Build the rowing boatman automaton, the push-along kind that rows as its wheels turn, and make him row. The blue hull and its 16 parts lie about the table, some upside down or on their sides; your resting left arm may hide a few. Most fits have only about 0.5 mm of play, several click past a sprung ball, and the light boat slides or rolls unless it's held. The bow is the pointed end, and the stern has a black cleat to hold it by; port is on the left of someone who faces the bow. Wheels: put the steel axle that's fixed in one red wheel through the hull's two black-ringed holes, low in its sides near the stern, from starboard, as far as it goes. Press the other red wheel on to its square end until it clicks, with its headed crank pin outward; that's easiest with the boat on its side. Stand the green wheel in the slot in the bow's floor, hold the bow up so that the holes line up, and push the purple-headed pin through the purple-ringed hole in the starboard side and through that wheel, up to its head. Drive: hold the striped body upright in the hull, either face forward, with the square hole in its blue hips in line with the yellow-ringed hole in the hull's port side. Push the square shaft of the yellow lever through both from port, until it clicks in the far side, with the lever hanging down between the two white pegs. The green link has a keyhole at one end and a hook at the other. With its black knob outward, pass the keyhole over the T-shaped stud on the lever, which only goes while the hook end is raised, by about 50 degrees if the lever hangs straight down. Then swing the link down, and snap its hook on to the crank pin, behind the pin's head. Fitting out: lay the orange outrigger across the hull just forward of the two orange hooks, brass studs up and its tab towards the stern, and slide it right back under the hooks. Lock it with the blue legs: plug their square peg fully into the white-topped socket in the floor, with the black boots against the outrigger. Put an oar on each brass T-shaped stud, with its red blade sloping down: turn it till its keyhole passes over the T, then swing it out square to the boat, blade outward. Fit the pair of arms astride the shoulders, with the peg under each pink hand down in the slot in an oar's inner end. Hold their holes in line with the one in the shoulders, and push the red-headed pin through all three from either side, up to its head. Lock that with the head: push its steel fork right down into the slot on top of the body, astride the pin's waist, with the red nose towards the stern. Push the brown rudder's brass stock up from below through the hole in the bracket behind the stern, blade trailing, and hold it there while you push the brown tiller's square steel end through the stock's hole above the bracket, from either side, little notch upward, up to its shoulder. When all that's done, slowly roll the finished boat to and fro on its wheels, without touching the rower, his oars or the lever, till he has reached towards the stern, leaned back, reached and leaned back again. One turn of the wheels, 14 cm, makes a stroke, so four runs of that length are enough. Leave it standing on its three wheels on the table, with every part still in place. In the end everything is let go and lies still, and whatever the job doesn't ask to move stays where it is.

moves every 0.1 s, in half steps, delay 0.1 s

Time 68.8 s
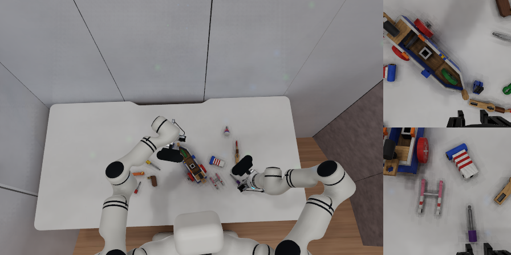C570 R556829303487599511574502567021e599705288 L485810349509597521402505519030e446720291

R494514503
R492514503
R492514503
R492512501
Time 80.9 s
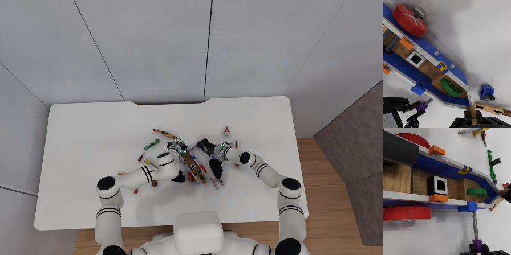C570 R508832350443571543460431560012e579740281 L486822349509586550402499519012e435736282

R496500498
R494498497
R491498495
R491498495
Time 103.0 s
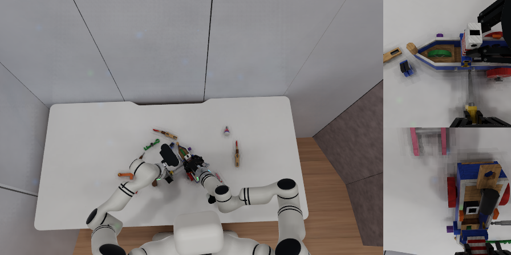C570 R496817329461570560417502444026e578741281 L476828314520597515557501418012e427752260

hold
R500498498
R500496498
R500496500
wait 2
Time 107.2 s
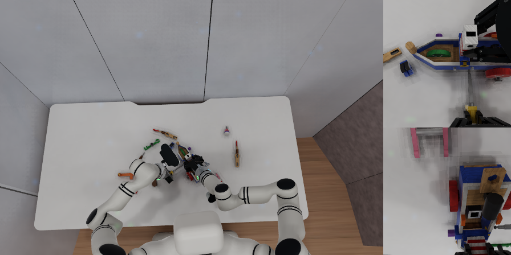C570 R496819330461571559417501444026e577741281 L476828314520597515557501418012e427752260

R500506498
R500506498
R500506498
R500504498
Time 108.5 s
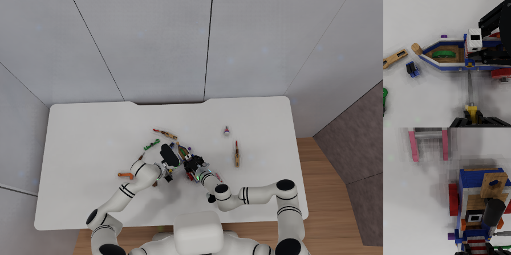C570 R496820330461571559417501444026e577742280 L476828316518597519557505418012e427752259

L505500507
L502500504
L504500502
L508500503
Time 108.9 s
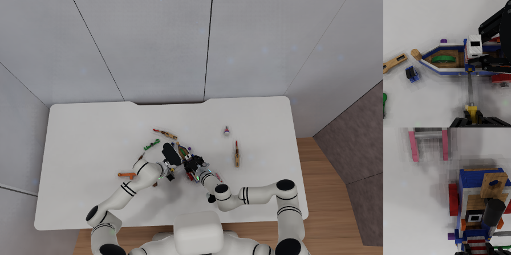C570 R496820330461571559417501444026e577742280 L477828317518596519557506418012e427751262

L511500505
L515500508
L513500508e502490516
L513498508e498490516
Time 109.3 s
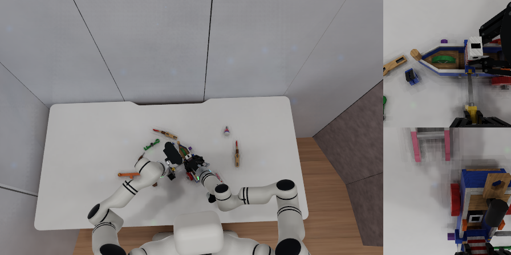C570 R497820330462571559417501444026e577742280 L478828318518597519557505418013e428751263

R496498498 L509498507
L503500504
L505500505
L505500505
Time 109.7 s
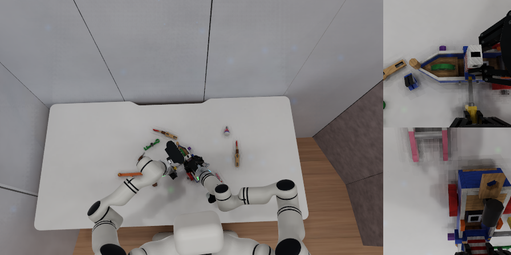C570 R496820330461571559417501444026e577742280 L480828319518597519556505418013e428749265

L505500505
L509500507
L513500510
L513498510e504490517
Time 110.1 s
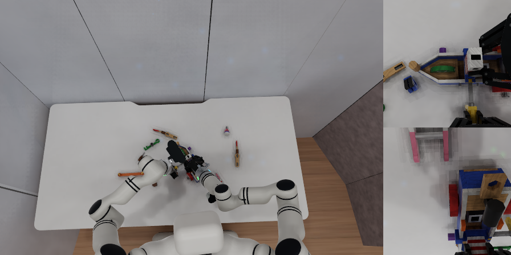C570 R497820330461571559417501444026e577742280 L481828320518597519556505417013e429749266

L513498510e502488516
L513498512
L511500509
L509500507
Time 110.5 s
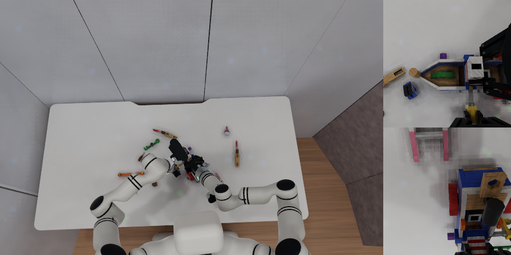C570 R497820330461571559417501444026e577742280 L483828321518597519556505418013e430748269

L507500507
L507500507
L507500507
L507500505e501490512
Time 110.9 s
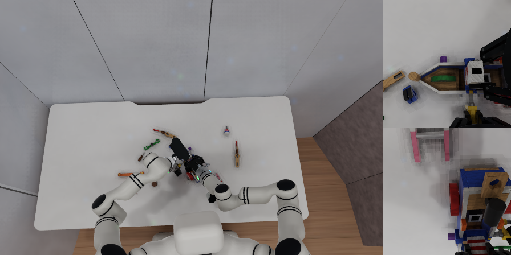C570 R497820330461571559417501444026e577742280 L485828322518597519556505418012e431747270

L507500505e499490512
L509498509
L515498512
R500500500 L500500500500500500490
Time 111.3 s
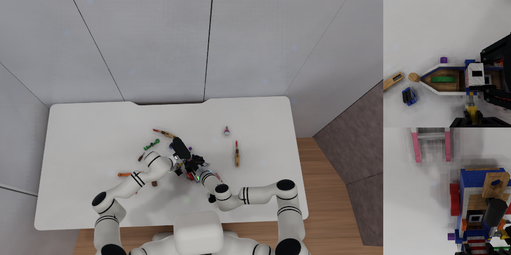C570 R497820330462571559417501444026e577742280 L486828323517597518556505418012e432746272

L500500500
hold
hold
hold
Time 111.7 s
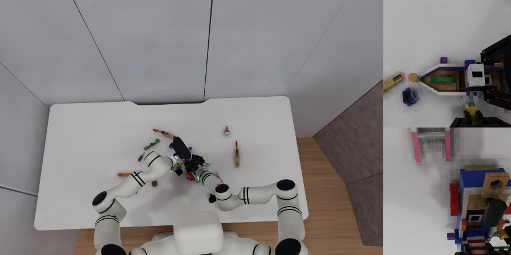C570 R497820330461571559417501444026e577742280 L486828323517597518557505418013e432745272

hold
R502500500500502500490 L502498502494504499490
R502498500500504500490 L502496502488508499490
L503496504492504499490
L503498504
L504500502
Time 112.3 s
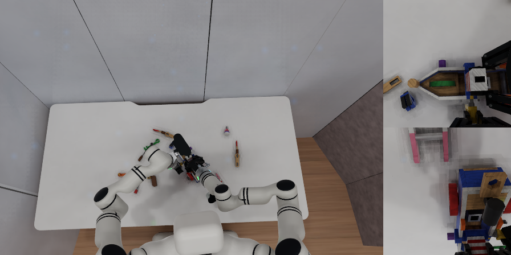C570 R497820330462571559417501445026e577742280 L486828323519597513554501416013e434743275

L504500502
L507500505
L511500507
L507500505
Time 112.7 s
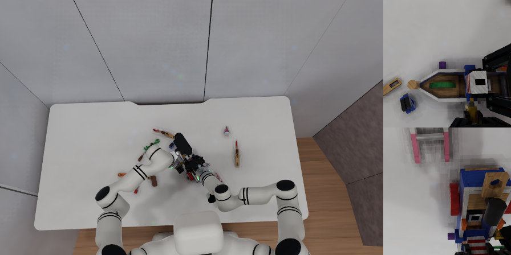C570 R497820330462571559416501445026e577742280 L488828324519597512554500416013e435743276

L506500503e501490510
L505500505e501488510
L502498504
hold
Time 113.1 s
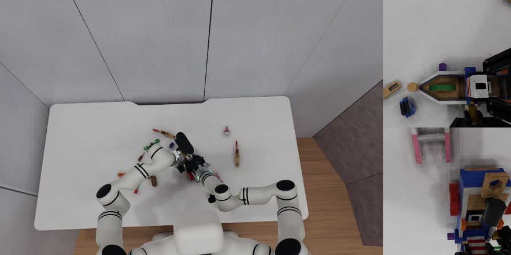C570 R498820330462571559416501446026e577742280 L489828325518598512554500416013e436742277

hold
hold
hold
hold
hold
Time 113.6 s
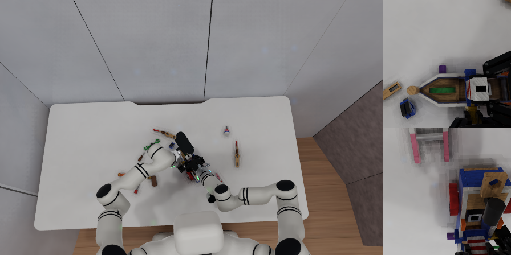C570 R497820330462571559416501445026e577742280 L489828325519597512554500416013e436741277

hold
hold
R500500500500500500514 L500500500500500502514
R500500500500500500507 L500500500500500500512
L500500498500500500509
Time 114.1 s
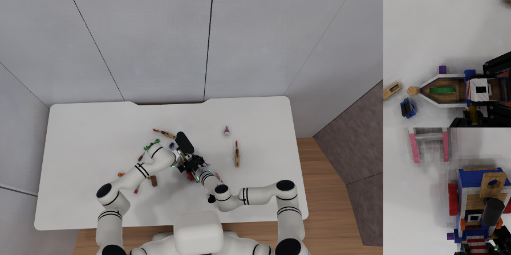C570 R497820330462571559416501445030e577742280 L489827325518598513554501416018e436741277

hold
hold
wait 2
R504498497 L500496498
R505494495 L498490498
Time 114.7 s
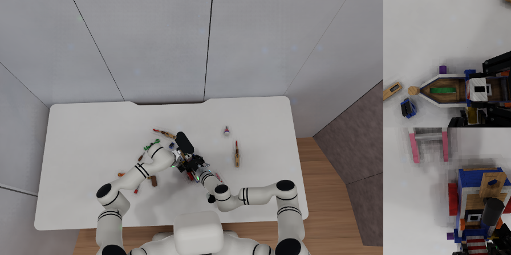C570 R497820330462571559416501445032e577742280 L489827325518598512554501416023e435741277

R509486489 L496478498
R514480484 L494468497
R518478482 L492464497
R520476482 L490464497
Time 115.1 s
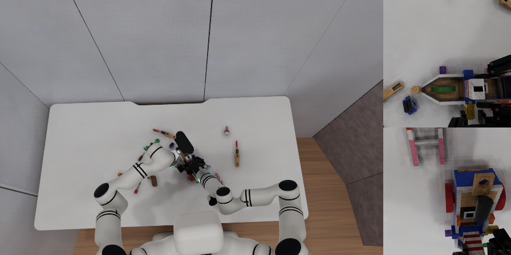C570 R498817327461571559416500445032e579741280 L488823324518598513554501416023e434740278

R522478485504490486500 L490464497
R522482485505480476500 L490464497500498502500
R518484488509460461500 L479476504499482512500
R518486488512442447500 L471486509498466520500
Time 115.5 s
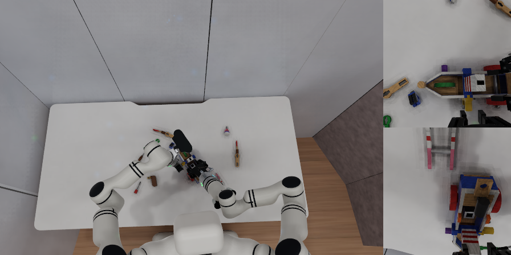C570 R501813321463575555425511435032e580736283 L486816324516598513557501418023e432738279

R517482496515432443500 L462504516502452531500
R514482498515426441500 L458516517504442537500
R512482497513424445500 L458520517512444532500
R508480497510422449500 L457520519521448527500
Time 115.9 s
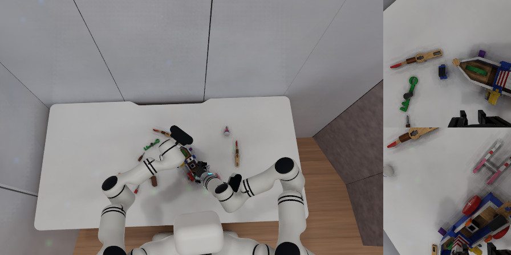C570 R505813317471585544478539410032e572718295 L477817327489598516583518447023e441737282

R510480497508420453500e453404519 L454522517530454516500e508518487
R508480499507418457500e451410508 L455522519540460505500e481526478
R508484497505422462500 L453524519548466490500
R504482498502422464500 L449522520555468478500
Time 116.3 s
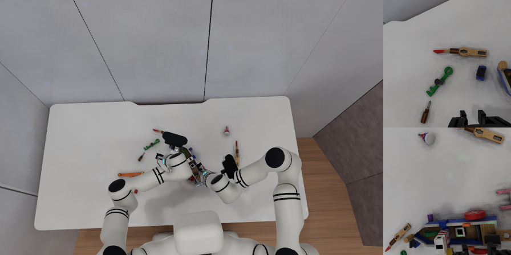C570 R508811313479593531548537420032e562699298 L468821333474590534593533486023e442741278

R502482500502430470500 L448524514556470468500
R498482500499438478500 L450526510557474461500
R500486496496440479500 L459522503540484469500
R500486500498446482500 L468518494522490481500
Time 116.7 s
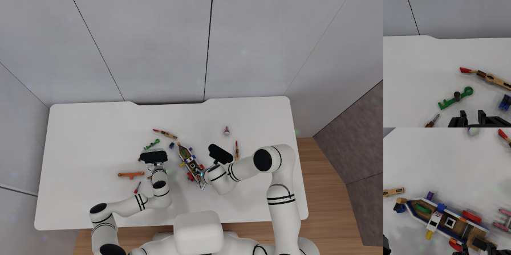C570 R510810310487597520589520458032e552687296 L459824338484574565598508516023e427751261

R502488498496446485500 L486506500511494491500
R507492495494446485500e517506506 L493506495
R511492495494448485500
R517496492492444483500
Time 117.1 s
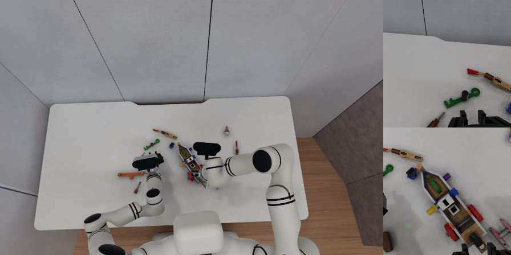C570 R510807308492599512600508502032e551685296 L456825337486570570598500520023e423753254

R517496492490442485500
R515496492488440486500
R513500491489456491500e515530508
R511500493493472493500e511524505
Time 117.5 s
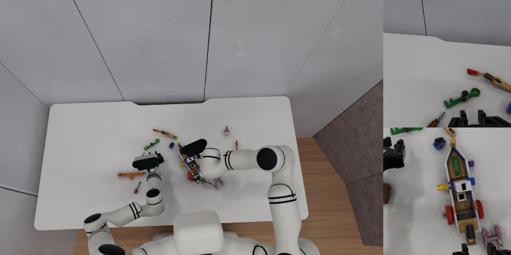C570 R512806306498600502589501546032e554689297 L456825337486570570598500519023e423753254

R510502497497486496500
R506502501
hold
hold
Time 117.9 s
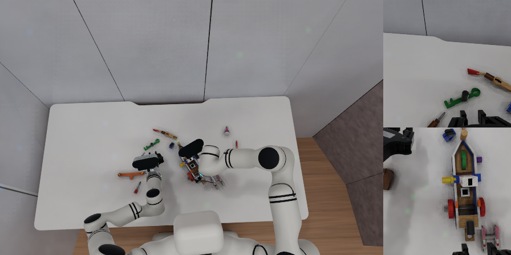C570 R513806305500600500585500553032e555691297 L456825337486570570598500519023e423753255

hold
L499504510502500500509
L498506520502502500509
L495510540500502498505
L491512555
L486514553
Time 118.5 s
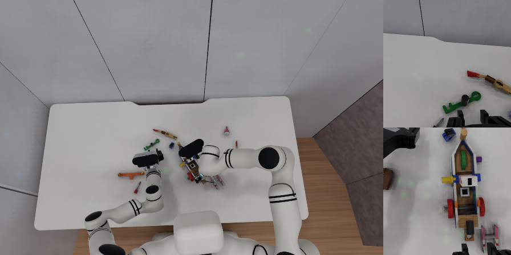C570 R513806305500600500584500554032e556691297 L456828343487570570598500519031e424753257

L491516541
L496518530
L501516522
L502512514
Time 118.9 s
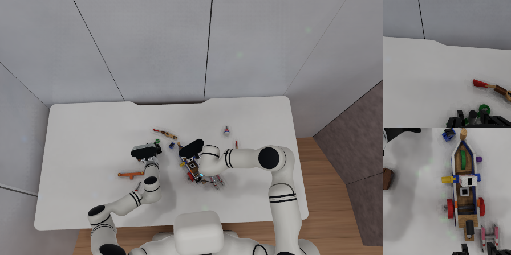C570 R513806305500600500584500554032e556691297 L453832351486570570598501518031e427751261

L501508510
L501502506
L502500502
L504498502
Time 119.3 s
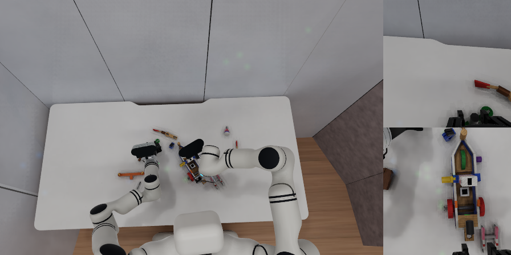C570 R513806305500600500584500554032e556691297 L453833352486570570598501518031e428751262

L504498502
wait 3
L502500500500498500470
L502500500500500500470
L500500500500500500482
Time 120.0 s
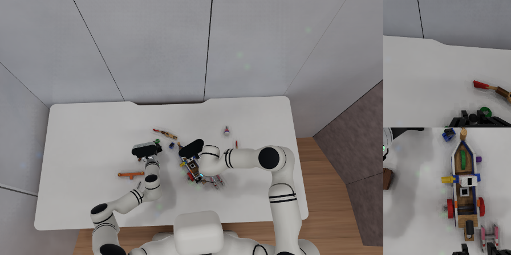C570 R513806306500600500584500554032e556691297 L453833352486570570598500519016e428751262

L498500500500500500489
L498500500500500502489
L498500500500500502489
hold
hold
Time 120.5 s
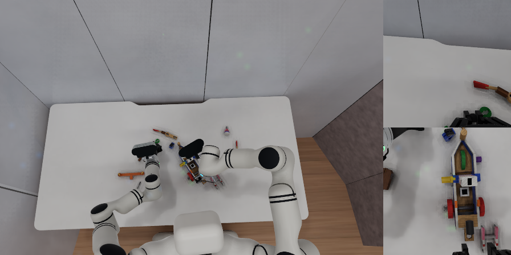C570 R513806306500600500584500554032e556691297 L453833352486570570598500519012e428751262

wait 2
L500496500
R500500498 L500490500
R500500496 L500476498
R501500494 L498464498
R501500494500498500500 L497446477495502493490
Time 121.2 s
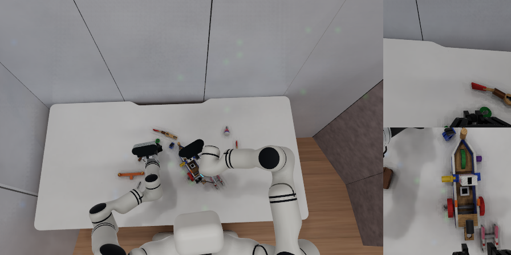C570 R513806305500600500584500554032e556691297 L454829352486570570598501518012e426750262

L497432457489506489490
L491420442488508486490
L492414433484510486490
L490434448487508490490
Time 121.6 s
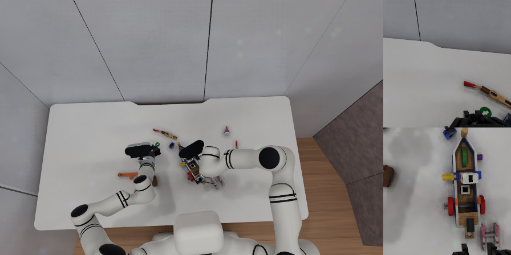C570 R514806304501600500584500554032e556691297 L455815341496577564599494513012e414745260

L492456469495504493490e468484478
L494482483e488502480
L495496493
L496500500
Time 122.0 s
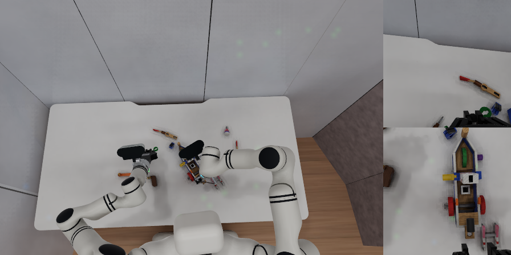C570 R513806304500600500584500554032e556691297 L454808336502580560599490510012e407740258

hold
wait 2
R498508504
R495518509
R490536515
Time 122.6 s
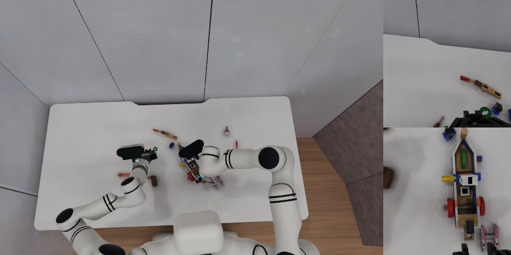C570 R513807306500600500584500554032e555692297 L454808336501580560599490511012e407740258

R486552518
R489552511
R492548501
R496538498
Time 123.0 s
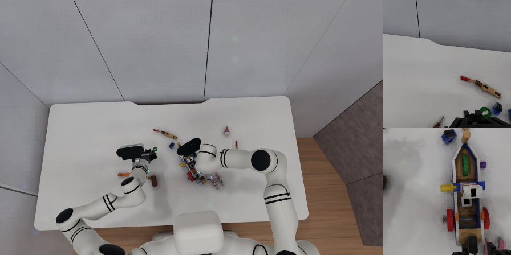C570 R511815310500600501584499554032e552700297 L454808336501580560599490511012e407740258

R499532494
R501524494
R499516494
R498508496
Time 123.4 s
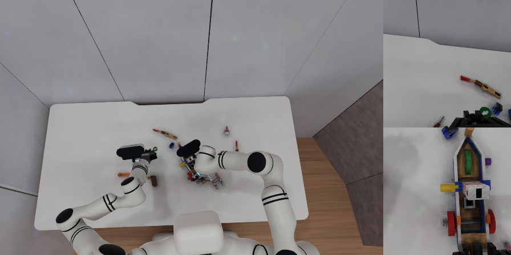C570 R511821310500600500584499554032e551704297 L454808336501580560599490511013e407740258

R500504496
R500504498
hold
hold
hold
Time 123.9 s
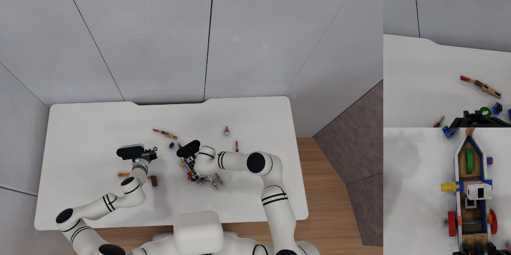C570 R511822309500600500584500554032e551705297 L454808336501580560599490511013e407740258

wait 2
R500500500500500500468
R500500500500500500468
R500500500500500500481
R500500500500500500487
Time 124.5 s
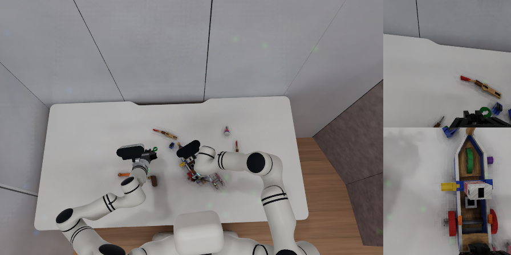C570 R511822309500600500584500554014e551705297 L454808336501580560599490511013e407740258

R500500500500500500487
R500500500500500500487
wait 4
L504502497499512506490
L507504495499524512490
L517508492499550522490
L524510489500572532490
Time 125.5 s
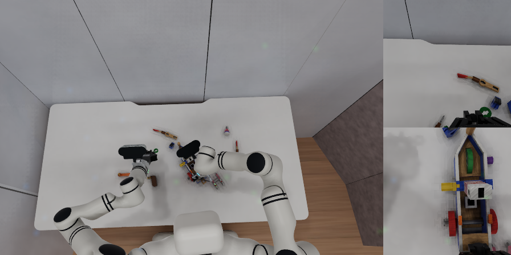C570 R511822309500600500584500554014e551705297 L455809334505580559600497496013e405737259

L522512486504582537490
L522510488508586537490e478452515
L522512488510586537490e484458512
L524514487512584534490
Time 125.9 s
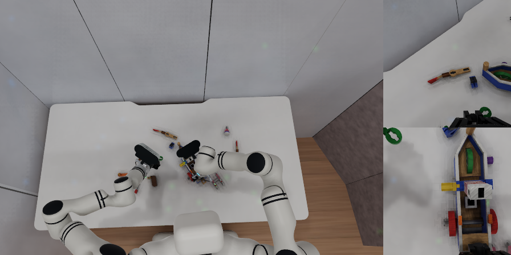C570 R511822309500600500584500554014e551705297 L461811331519582555575524438013e400726263

L524512487516586532490
L523510491520588533490
L523510491524588531490e505466523
L525510491529588528490e508474519
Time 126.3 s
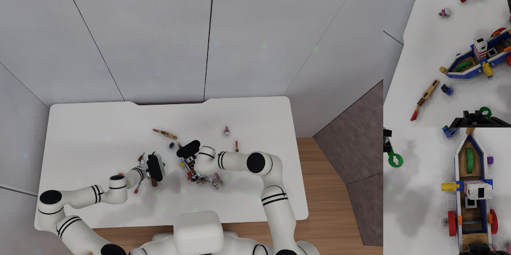C570 R511822309500600500584500554014e551705297 L467815327533581548514546412013e400716269

L524514485529584524490
L526512487533586526490
L527512489537586525490
L528514487540586523490
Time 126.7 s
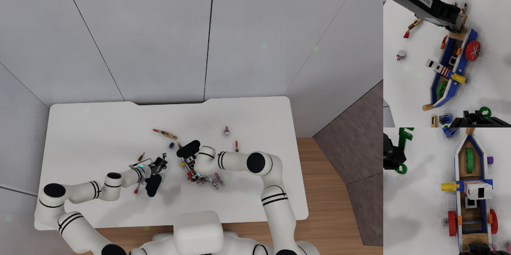C570 R511822309500600500584500554014e551705297 L472817324546578541452561438013e401713272

L528516481542584519490
L531516480544584517490
L529520479544580515490
L528518481549580512490e511536495
